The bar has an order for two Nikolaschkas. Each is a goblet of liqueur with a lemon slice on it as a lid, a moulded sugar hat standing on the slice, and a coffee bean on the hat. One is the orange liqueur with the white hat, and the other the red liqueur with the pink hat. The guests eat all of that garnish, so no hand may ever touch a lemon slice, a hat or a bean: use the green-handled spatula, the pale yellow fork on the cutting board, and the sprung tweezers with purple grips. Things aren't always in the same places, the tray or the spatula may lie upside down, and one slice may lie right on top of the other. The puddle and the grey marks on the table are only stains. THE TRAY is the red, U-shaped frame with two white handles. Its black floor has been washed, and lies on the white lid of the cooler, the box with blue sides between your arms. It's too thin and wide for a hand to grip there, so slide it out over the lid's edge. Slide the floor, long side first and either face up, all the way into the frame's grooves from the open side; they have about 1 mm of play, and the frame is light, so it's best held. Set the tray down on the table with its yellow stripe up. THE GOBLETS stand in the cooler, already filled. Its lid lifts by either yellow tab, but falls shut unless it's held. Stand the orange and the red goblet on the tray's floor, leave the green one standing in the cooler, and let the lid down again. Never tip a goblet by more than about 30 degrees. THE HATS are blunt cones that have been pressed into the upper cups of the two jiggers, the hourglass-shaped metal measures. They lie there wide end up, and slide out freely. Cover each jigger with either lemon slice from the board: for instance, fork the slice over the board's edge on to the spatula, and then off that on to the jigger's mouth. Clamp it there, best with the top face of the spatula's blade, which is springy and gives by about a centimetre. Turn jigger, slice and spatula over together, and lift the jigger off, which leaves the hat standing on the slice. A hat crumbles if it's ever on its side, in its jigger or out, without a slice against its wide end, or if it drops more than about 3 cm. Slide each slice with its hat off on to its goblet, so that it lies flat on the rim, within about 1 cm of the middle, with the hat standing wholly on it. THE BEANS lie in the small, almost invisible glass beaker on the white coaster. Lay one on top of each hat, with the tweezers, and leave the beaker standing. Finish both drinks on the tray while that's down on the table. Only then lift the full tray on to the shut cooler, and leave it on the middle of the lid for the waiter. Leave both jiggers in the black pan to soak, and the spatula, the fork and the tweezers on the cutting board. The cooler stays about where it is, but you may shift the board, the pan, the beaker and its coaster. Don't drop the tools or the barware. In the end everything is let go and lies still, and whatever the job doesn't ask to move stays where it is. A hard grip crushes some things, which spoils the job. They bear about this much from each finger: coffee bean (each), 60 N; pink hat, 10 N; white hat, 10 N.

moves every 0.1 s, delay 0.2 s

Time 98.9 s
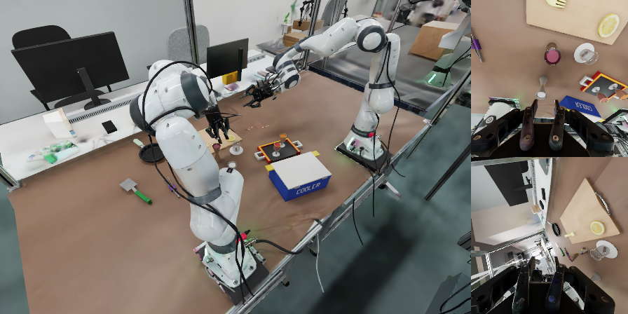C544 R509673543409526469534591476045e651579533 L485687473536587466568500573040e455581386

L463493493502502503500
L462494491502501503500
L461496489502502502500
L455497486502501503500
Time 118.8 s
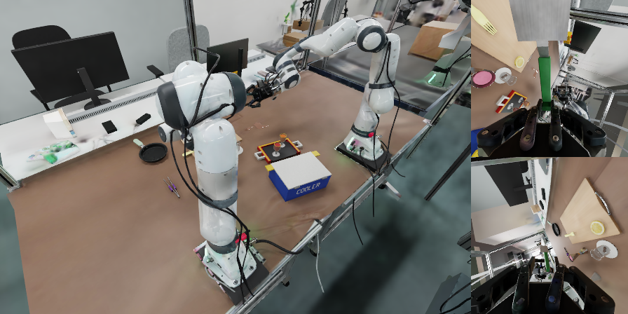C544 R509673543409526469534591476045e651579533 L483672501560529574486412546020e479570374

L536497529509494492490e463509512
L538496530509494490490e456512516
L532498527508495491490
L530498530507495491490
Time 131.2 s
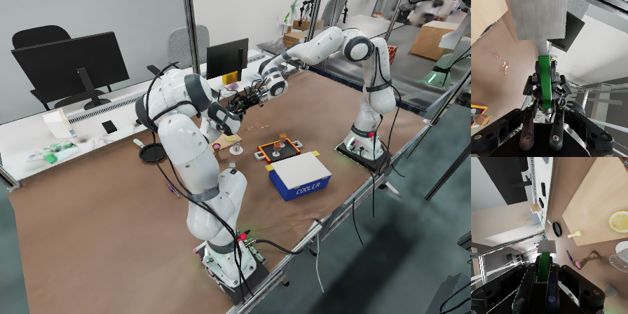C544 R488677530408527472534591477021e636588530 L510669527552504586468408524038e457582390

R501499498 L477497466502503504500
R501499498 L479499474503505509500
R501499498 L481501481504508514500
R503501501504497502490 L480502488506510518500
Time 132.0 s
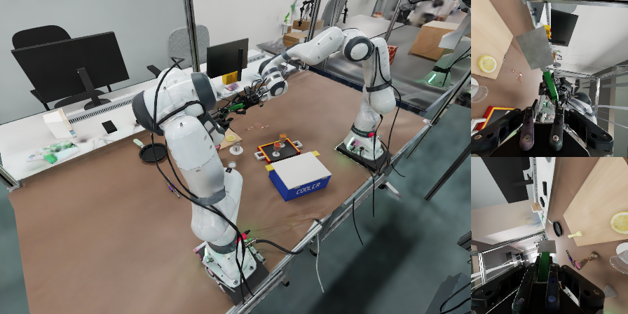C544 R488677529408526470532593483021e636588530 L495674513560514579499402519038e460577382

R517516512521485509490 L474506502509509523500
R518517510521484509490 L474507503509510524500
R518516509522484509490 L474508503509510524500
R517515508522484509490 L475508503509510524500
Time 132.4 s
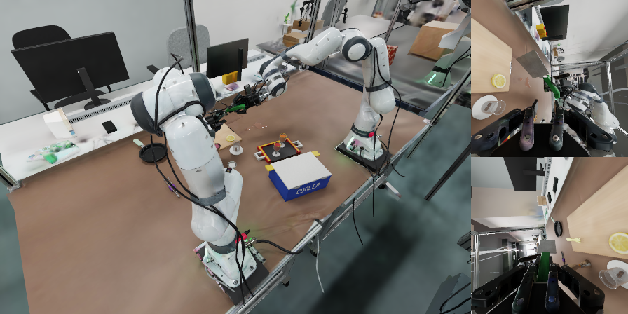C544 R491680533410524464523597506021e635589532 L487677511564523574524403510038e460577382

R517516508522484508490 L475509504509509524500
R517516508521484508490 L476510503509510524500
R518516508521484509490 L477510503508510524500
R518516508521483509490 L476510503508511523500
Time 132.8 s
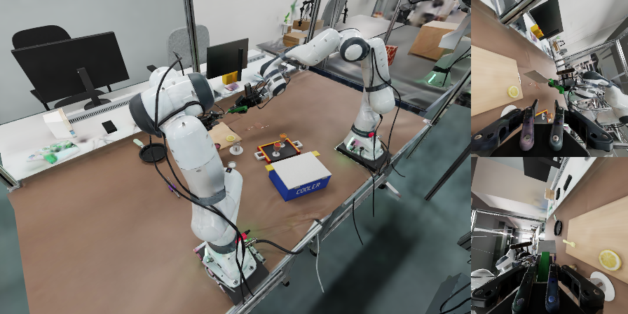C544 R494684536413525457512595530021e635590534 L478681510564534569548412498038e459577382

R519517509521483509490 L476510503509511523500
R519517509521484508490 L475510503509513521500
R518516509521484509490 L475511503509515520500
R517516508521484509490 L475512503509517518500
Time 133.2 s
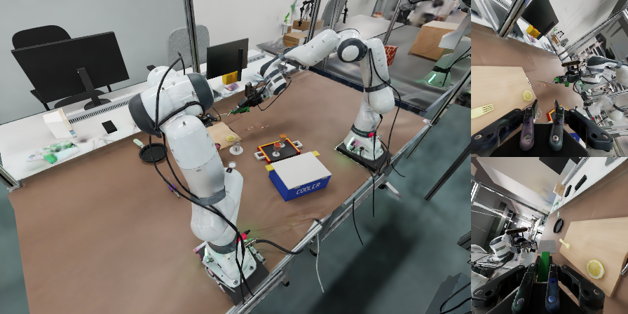C544 R498687539418527450498586550021e634591536 L471684509562544565567427486038e458578382

R517516507520483510490 L476513505510518517500
R516517508520483510490 L477515506510520515500e478516514
R515518508520483511490 L478516507510521513500
R514518509519483512490 L478517508510521512500
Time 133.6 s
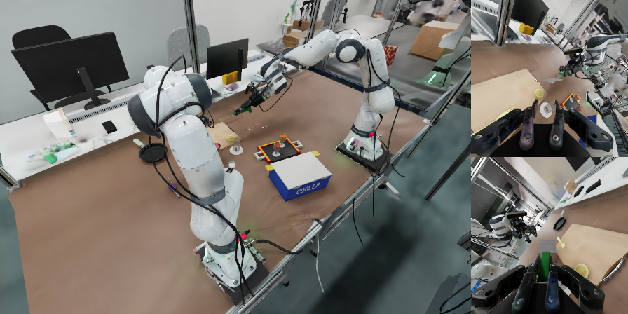C544 R502691541422530444481573566021e633592537 L462687507561554557578445468038e457578382

R513518508518483512490 L478518508510521512500
R512519508518482513490 L478519507509521512500
R511520508517482513490 L479519507509522512500
R511520508517482514490 L479519506509522512500
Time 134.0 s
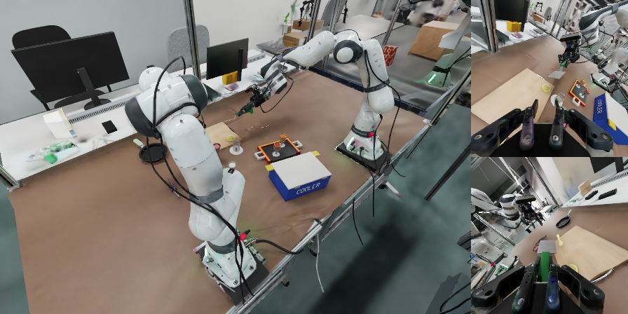C544 R506695543427531439462555574021e632594539 L454690506562562549578463449038e454581384

R511520508516482514490 L478519506509522511500
R511520508516482514490 L478520506509522511500
R512520507516482514490 L478521505509522512500
R512520507516481514490 L478526506509522512500
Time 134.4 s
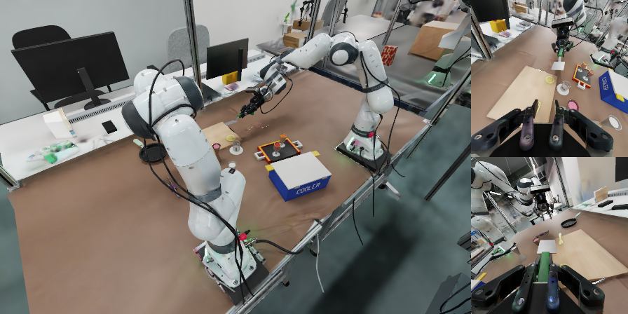C544 R508699544432531434444535575021e630597542 L446693505560569541570480431038e450584386

R512520507515481514490 L479530505508522512500
R511519507514483512490 L485541507507518509500
R511518507512484511490 L491549509505514506500
R510516506511486509490 L495554511504510504500
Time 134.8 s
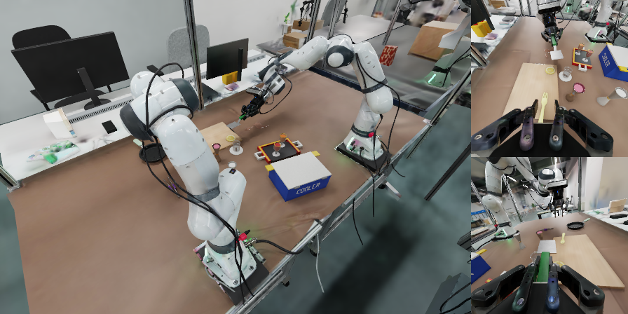C544 R511704546438532429429514569021e628601544 L439698504556576534556496417038e447587389

R509512504508489506490 L498547512503507502500
R509511504507490505490 L500542512503505500500
R510510503507490505490 L501536511502503499500
R510510504506490505490 L501533510502502498500
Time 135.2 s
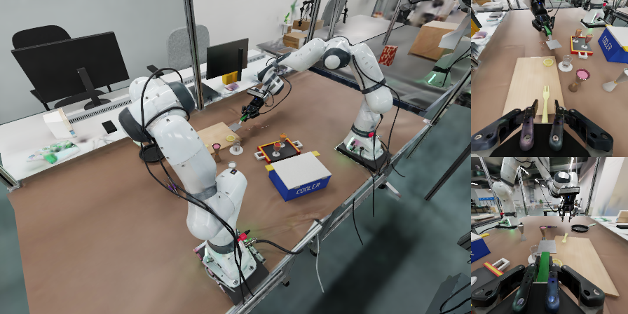C544 R512707547441534427422501563021e626604546 L438709504554578532550500413038e443591392

R510509504505491504490 L502531509
R509509505504492503490 L502528509
R509509504504492502490 L502527508
R509508504504493502490 L502525508
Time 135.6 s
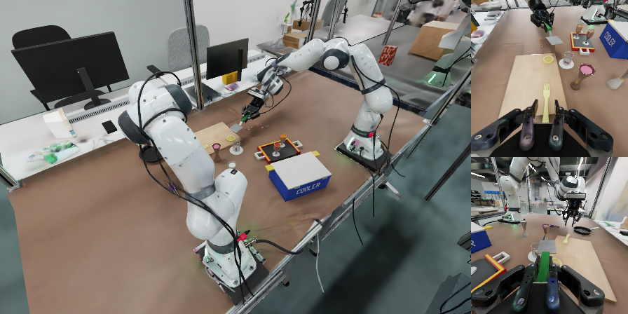C544 R513708547443535425419493558021e626605546 L438715505555577532550501413038e441594394

R510510504505491503490 L502522508
R511511505507490505490 L502519508
R511511505507490505490 L501517507
R510510505505492503490 L501516507
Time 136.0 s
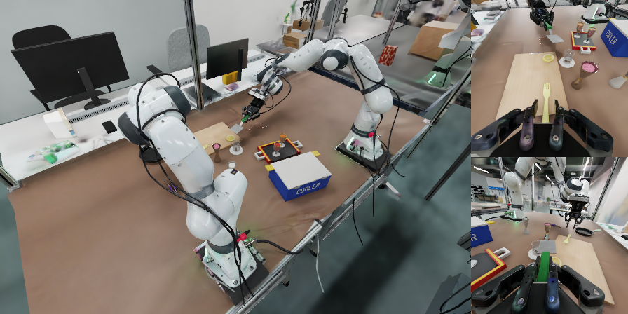C544 R513710547445536424417487554021e625606547 L438717505555577532550501413038e440596395

R509507504502494501490 L501515506
R508506503501495500490 L501513505
R508505502501495499490 L501511504
R508505502501495499490 L501509504
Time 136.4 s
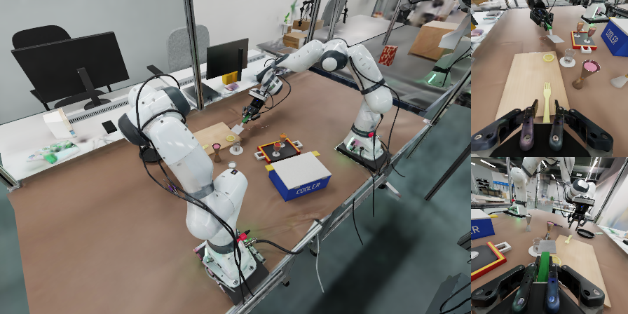C544 R514711548446536424416482551021e625606547 L438718506555577532549501413038e439597396

R508505502501496499490 L501507503
R508505503501496499490 L501504502
R508505503501496499490 L500502501
R508505503501496498490
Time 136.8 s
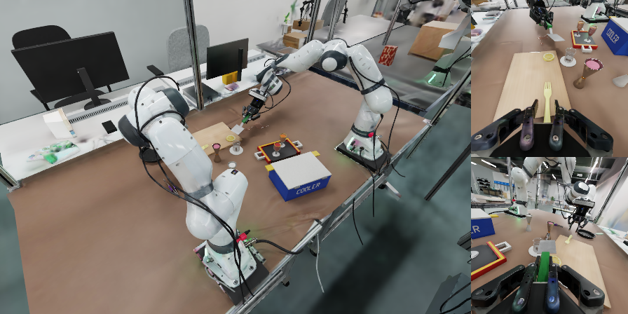C544 R514711548447537424416482550021e625607547 L438720507556576532549501413038e438599396

R508505502500496498490
R508505503500496498490 L501502500
R508505503500496498490 L501502499
R508505503500496498490 L501502500
R508505503500496498490 L501502500
R508505502501496498490 L501502500
R506504503500497499490 L501502500
R503503502 L501502500
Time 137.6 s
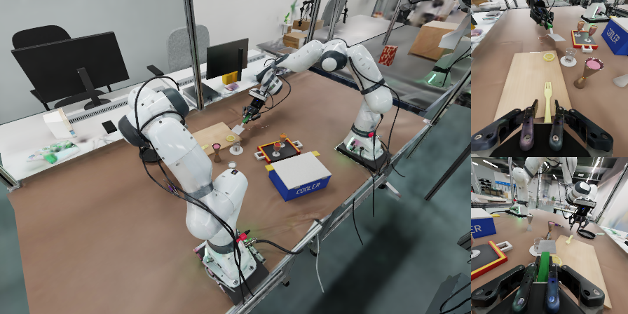C544 R515711548448537423414482549021e624607548 L438720507556576532549501413038e438599397

R502502501
R502501500
R502501500
R502501500
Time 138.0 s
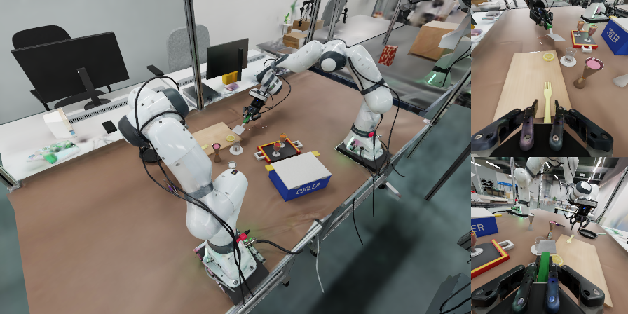C544 R515712549449537422414482548021e624608548 L438721507556576532549501413038e438599397

R502501500
R502501500
R502501500
hold
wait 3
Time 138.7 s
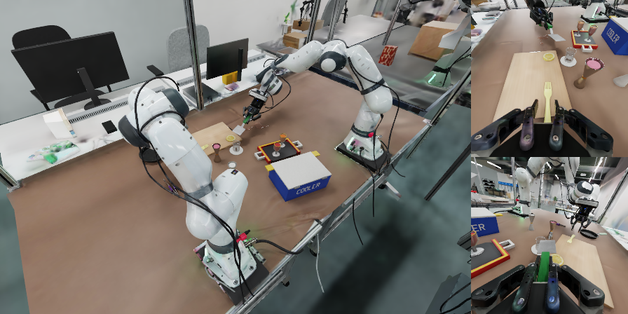C544 R516712549450537422414483547021e624608548 L438721507556576532549501413038e438599397

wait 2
R500506498 L500507499499500500490
R499513497501500499490 L500515499499500500490
R499520496 L500522500499500500490
R497524494501500498490 L500526501
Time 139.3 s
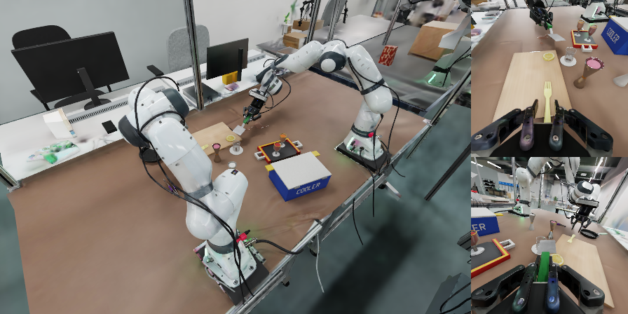C544 R516713549450537422413483547021e624609548 L438722506556577531548500412028e438600397

R496526494 L500525502
R495525493502500499490 L499520502
R494519494 L499513503
R494515495 L499507502
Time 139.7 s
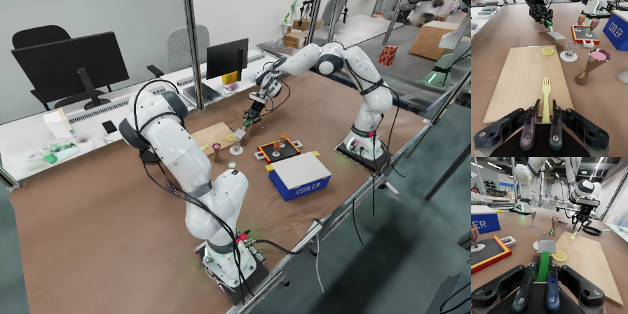C544 R517720548452538421413486547021e622612549 L438730506556577531548500412028e436603399

R494513496 L499503502
R494512497503500501490 L499502502
R494512497503501501490 L499503501
R494512497503501501490 L499504501
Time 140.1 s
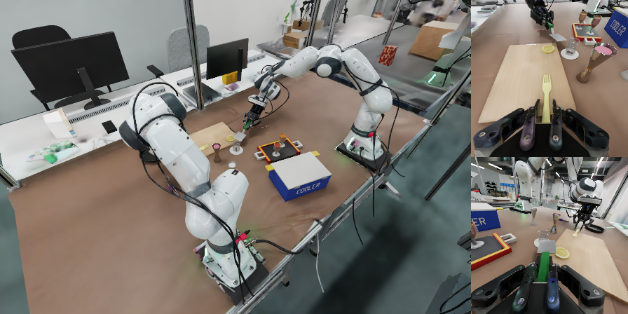C544 R517723547452538421412487546021e621614549 L438732506556577531548500412028e435605400

R495512497503501502490 L500506501
R495511497503501502490 L500506501
R495509498502501502490 L500505501
R495506498 L500503501
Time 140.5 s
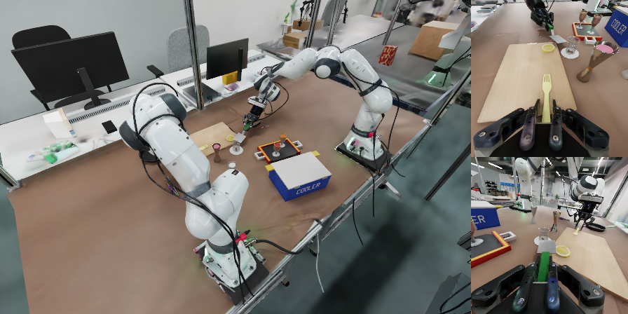C544 R517726547453539421412487546021e620616549 L438733506556577531548500412028e435606400

R494504499
R494502499502501502490
R495501499502501502490
R495502498
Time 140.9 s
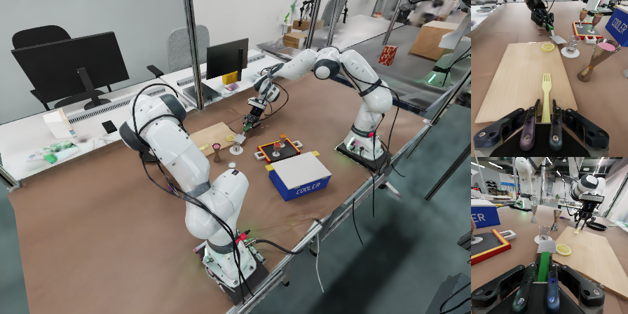C544 R516727547453539421412487546021e619617549 L438734506556577531548500413028e435606401

R496502498
R496502498
R496502498
R496502498
R496502498
R496502498
R497501499
hold
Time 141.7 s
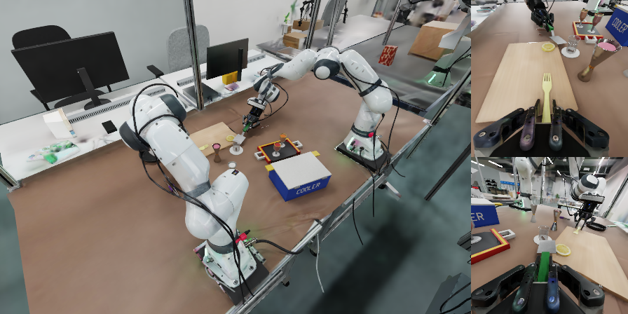C544 R516728546453540421412485545021e619617549 L438734507556577531548500413028e435606401

hold
hold
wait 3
R499500501 L500499500500500500472
R498502501 L500499500500500500472
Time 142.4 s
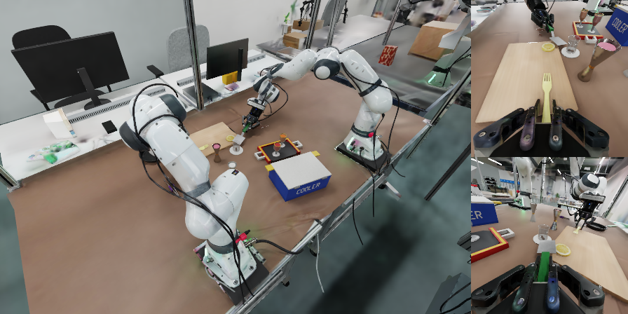C544 R515728546452540422412484545021e619617549 L438734507556577531548500413028e435606401

R498504501 L500499500500500500473
R497506501500500501490 L500499500500500500485
R497505501 L500499500500500500485
R496504501 L500499500500500500485
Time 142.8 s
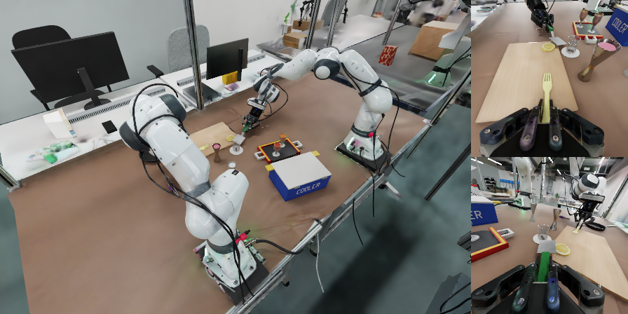C544 R515728546452540422412484546021e619617549 L438734507556577531548500413015e435606401

R496502501
R496501501
R497501501
R497501501
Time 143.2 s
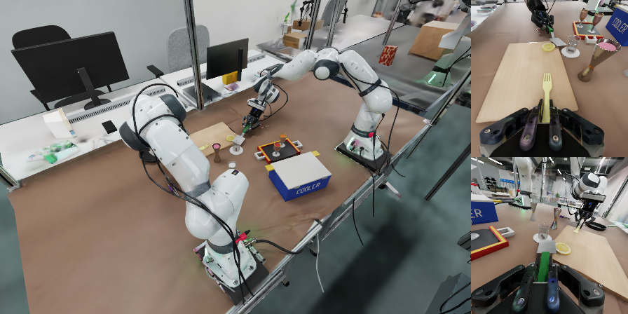C544 R515729547452540422412484545021e619618550 L438734507556577531548500413015e435606401

R497501501
R497501501
R497501500
R497501500
R498501500
R498500500
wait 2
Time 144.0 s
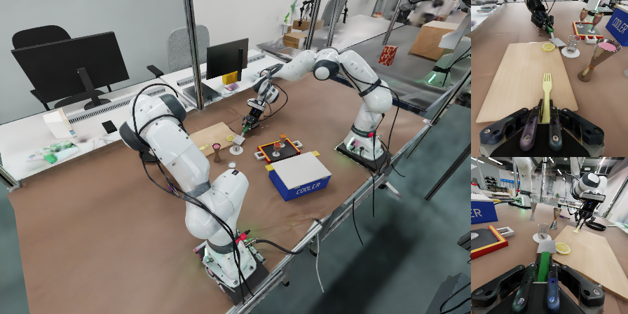C544 R515729547452540422412483545021e619619550 L438734507556577531548500413015e435606401

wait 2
R498501501
R497502502
R495502503 L500487500
R494501503 L500473500
R493501503 L503462499497495500490
R493500503 L506454497493489499490
R493500503 L510459494488482497490
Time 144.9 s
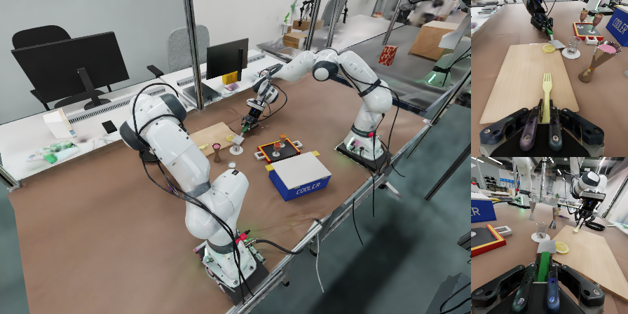C544 R513730548452540422413483545021e618620550 L438730509555577532549502413015e436604400

R493499503 L515467490486479497490
R493499503 L518476489485476496490
R493499503 L517481490484475497490
R494499503498500497490 L514485491484474498490
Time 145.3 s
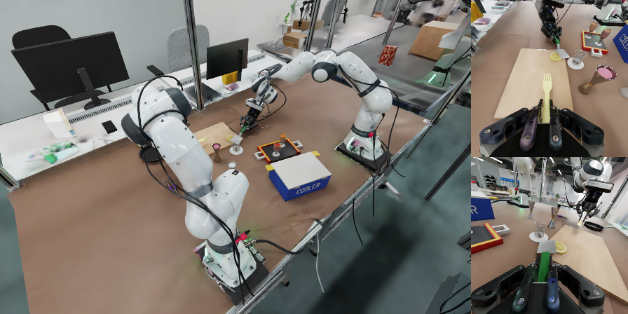C544 R511730549451540422413481545021e618622551 L440719510552579533563491422015e442598399

R494499503498500497490 L511485492485473498490
R494499502498500497490 L511484493485473498490
R495499502498499497490 L510483492485473498490
R495500502498499497490 L510483492485473498490
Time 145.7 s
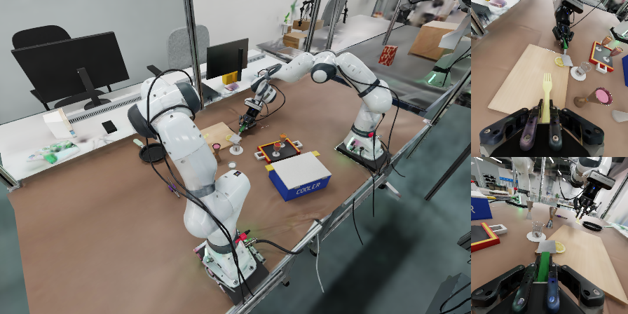C544 R509730550451540423413481545021e617623551 L444716510546583532578479441015e449592399

R495500502498499497490 L510483492486473499490
R496500502498499497490 L510485493486473499490
R496500502498499497490 L510486492486473499490
R497500502498499497490 L510488492486473500490
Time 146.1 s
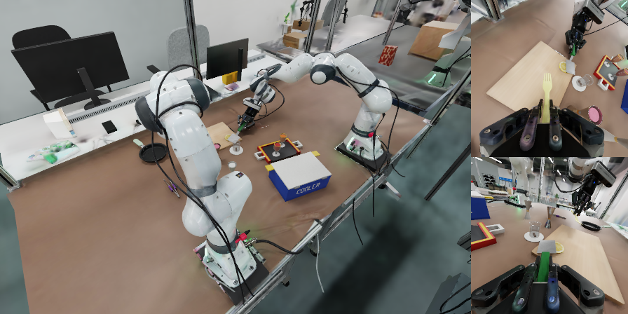C544 R507730551451540423413481546021e617625552 L448711511540586530589470466015e455588399

R497500502499499497490 L509490492487473500490
R497500502499499497490 L510491492487473501490
R496500502499499497490 L510493492488473501490
R496500502499499496490 L511494492488472501490
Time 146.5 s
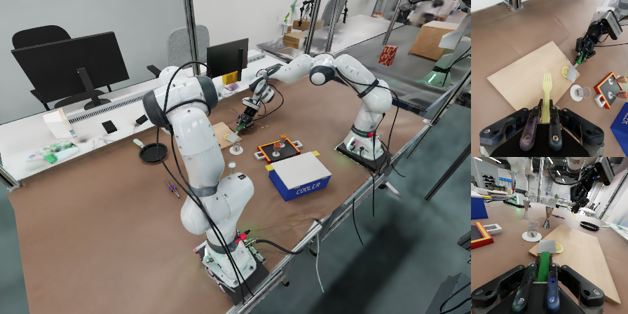C544 R505730552450539423413481546021e617627552 L453708512535589529594466494015e461585399

R496500502498499496490 L511495492489472501490
R496501502499498496490 L511496492489472501490
R497501502499498497490 L512496492490472501490
R497501502499498497490 L512497493490472501490
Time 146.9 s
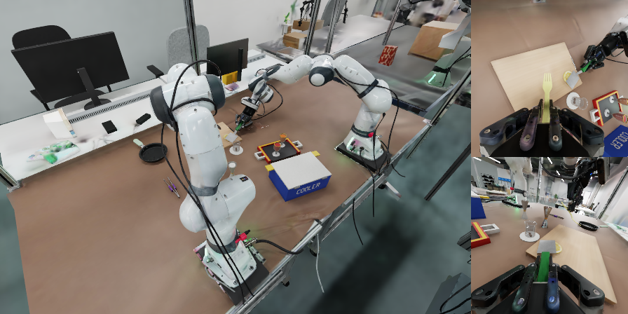C544 R503730553450539423414481546021e616628552 L457708513528592526591466522015e467584399

R497501502499498496490 L512497493491472501490
R497501503499498496490 L509504493492476501490
R497501502499498496490 L506512492494480501490
R498501502499498496490 L501511492496486501490
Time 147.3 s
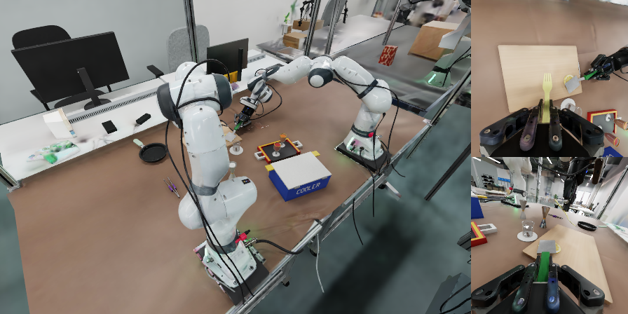C544 R501729554450539423414481547021e616630553 L463708513522595524582469548015e471583400

R498501502499497496490 L497508492497491501490
R498502502499497496490 L494505494498494501490
R498502502499497496490 L493503495499496502490
R499502502500497496490 L494503496499496502490
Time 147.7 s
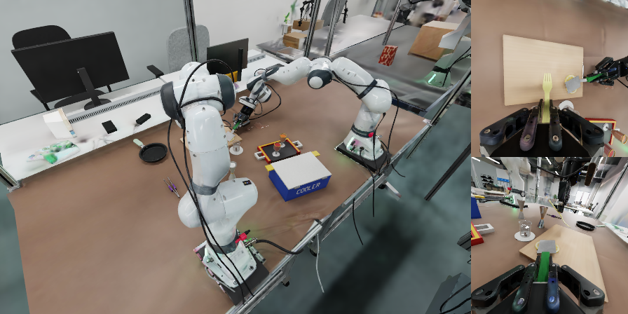C544 R499729555449538423414481547021e616633554 L464710512520595523578470556015e473583401

R499502501500497496490 L495502496499496501490
R499502501500497496490 L496502496499497501490
R499502501500497496490 L496502496499497501490
R499502501500497496490 L496502496499497501490
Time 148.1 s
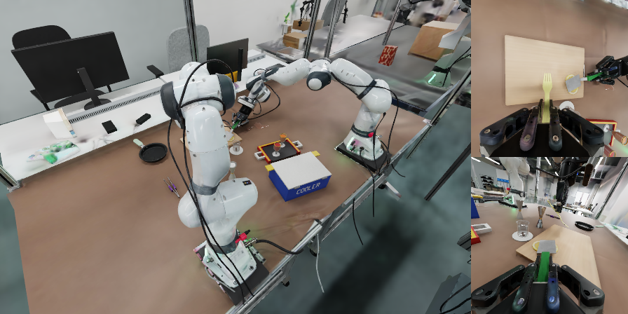C544 R497729556449538423414480547021e615635554 L464710512520595523577471556015e473583401

R499502501500497495490 L496502496499497501490
R499502502500497495490 L496502496499497501490
R499503502500497495490 L496502496499497501490
R499503501500497496490 L497502496
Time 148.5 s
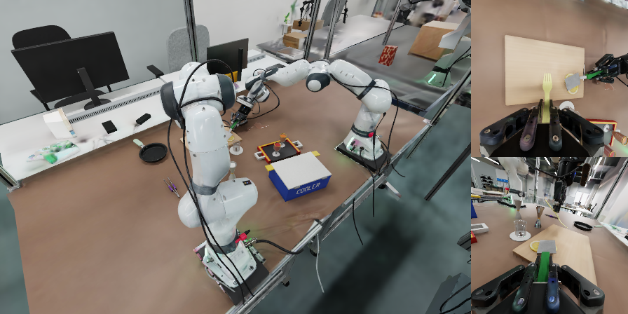C544 R495729557449538423414481548021e615638555 L464710512519595523577471556015e473583401

R499503501500496496490 L498502497
R499503501500496495490 L500500498
R499503501500496495490
R499503501501497495490
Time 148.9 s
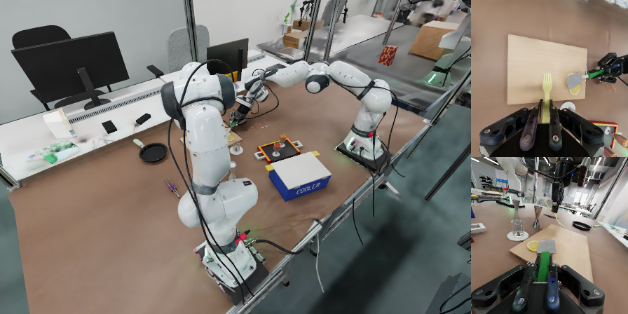C544 R493729558449537423414481548021e615640555 L463711511518596522576472558015e473583401

R499503501501497496490
R500503501501497496490
R499503501501497495490
R500497501501497495490
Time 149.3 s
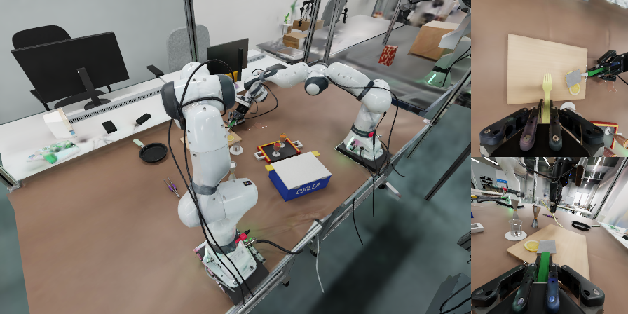C544 R491729559448537423414480548021e615643556 L463711512518596522576472558015e473583401

R502491500501496495490
R514489505500496495490
R525488511500496495490
R534489515500497495490
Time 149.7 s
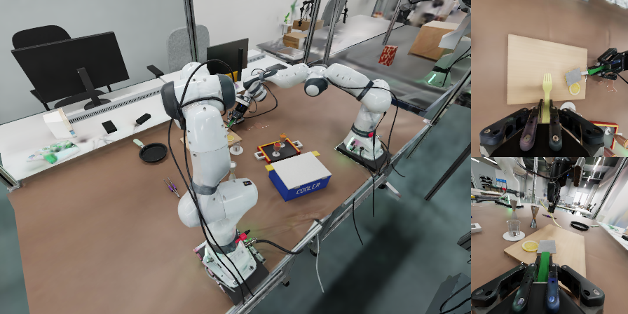C544 R490727560449538423414480547021e615644557 L463711512518596522576472558015e473583401

R537489515500497495490
R537489511501497496490
R530491502502496496490
R528493498502496496490
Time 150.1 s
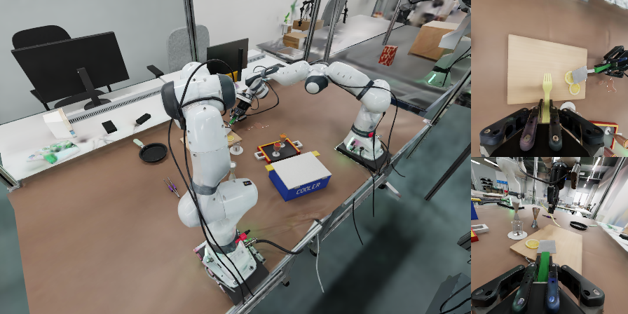C544 R495725567449537423414482548021e617642559 L463710511518596522576472558015e473583401

R527495496502496496490
R527496497502496497490
R527497499502496497490
R526496500502496497490
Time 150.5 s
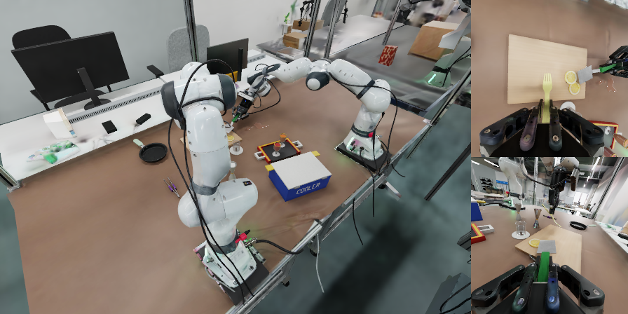C544 R498724569449537423414482548021e618638561 L463710511518596522576472558014e473583401

R526496500502496497490
R525495499502496497490
R524496498501496497490
R522496496501496496490
